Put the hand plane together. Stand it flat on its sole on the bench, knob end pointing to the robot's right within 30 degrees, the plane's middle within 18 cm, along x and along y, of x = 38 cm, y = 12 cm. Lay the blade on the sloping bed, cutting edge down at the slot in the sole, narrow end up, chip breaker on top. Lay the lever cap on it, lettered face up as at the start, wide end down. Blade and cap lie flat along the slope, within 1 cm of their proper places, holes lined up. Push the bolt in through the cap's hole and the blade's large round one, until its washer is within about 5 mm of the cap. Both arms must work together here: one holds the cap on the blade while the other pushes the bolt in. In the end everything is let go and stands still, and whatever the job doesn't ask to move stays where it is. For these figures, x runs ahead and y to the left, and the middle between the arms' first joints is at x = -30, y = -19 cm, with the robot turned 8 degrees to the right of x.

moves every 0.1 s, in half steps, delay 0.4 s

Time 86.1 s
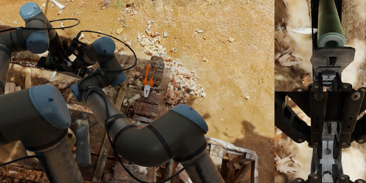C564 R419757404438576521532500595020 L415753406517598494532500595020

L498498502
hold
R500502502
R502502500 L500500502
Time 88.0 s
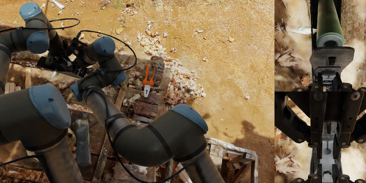C564 R419757404438576521532500595020 L415753406517598495532500595020

R502508498
R502508498
R502508498
R502504496 L500500498
R504502496
R507502495 L498498498
R507500495
R504500496 L496496500
R502500498 L496496500
R500500500 L494496501
R500498500 L494494501
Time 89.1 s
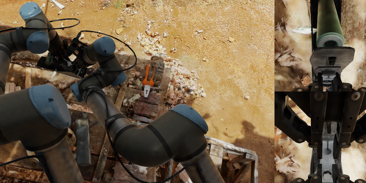C564 R420757404438575521532500595020 L415753406517598494532500595020

R500500500 L494496501
R498502500 L496498502
L496498502
R500504500 L498498502
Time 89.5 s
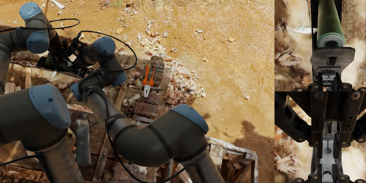C564 R420757404438576521532500595020 L415753406517598494532500595020

hold
R502504500 L498500500
R502504500 L500500500
R502506498
R504506498 L500500500
R504506498 L500502500
R504508498 L502502498
R502508498
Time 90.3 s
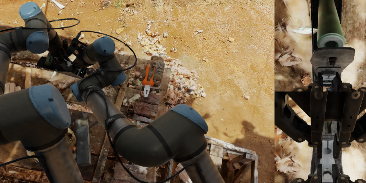C564 R419757404438576521532500595020 L415753406517598494532500595020

R502508498
R502508498
R500510500
R500510500
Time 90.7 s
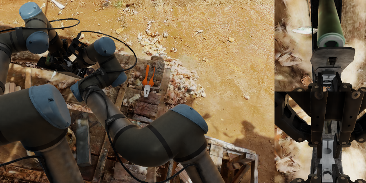C564 R419758404438575521532500595020 L415753406517598494532500595020

R500510498
R502510498
R502508498
R502508498
R502508498
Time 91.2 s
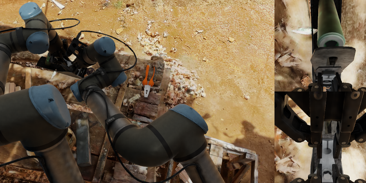C564 R419758404438575521532500595020 L415753406517598495532500595020

R502508498
R502508498
R502508498500500498514 L500500498
R502508498500500498507 L500498500500500502490
R506506497500500498507 L498498500
R505500494 L498496502502500504490
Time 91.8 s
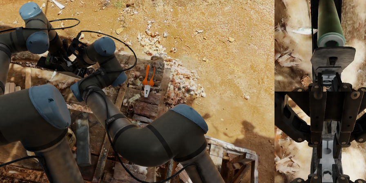C564 R419758404438575521532500595020 L415753406517598495532500595020

R507494495 L498496502
R508488497 L498496502
R508486497 L498496502
R508484499 L498496502502500502490
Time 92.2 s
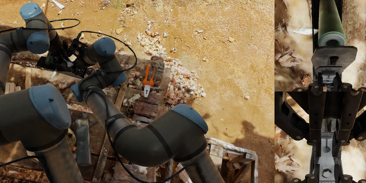C564 R420759404438576521532500595027 L414753406516599494532500595020

R504484498 L496496504
R504486498 L498496504
R504488500
R504492500
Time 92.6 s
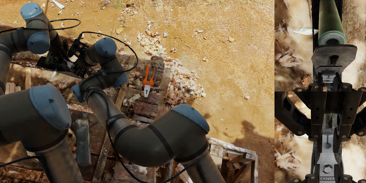C564 R421758403439576521532500595027 L414753406515599495532500595020

R504494500
R504494500
R502492502
R500490502
